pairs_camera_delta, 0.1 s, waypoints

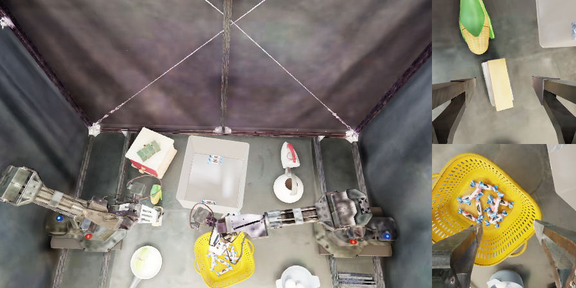R 23 317 1052, -10 40 91, 45 -80 40, 63. L -244 257 1161, 33 6 94, 94 10 -33, 62. Camera 1243, 0 -43 -90

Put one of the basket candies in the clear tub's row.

R: position x=+10 y=+22 z=+23 rotation rx=-0.1 ry=+2.0 rz=+4.9 grip=-39 | L: position x=+0 y=+0 z=+0 rotation rx=+0.0 ry=+0.0 rz=+0.1
